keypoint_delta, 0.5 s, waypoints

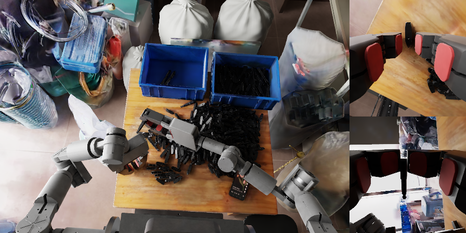R -156 1157 511, -88 17 44, 15 98 -9, 2. L -194 1275 306, 0 100 -1, 85 0 52, 37. Camera 1291, 0 91 41, 100 0 0

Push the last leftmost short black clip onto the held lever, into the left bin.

R502500502501506500500497500 L499503500509500509489500493
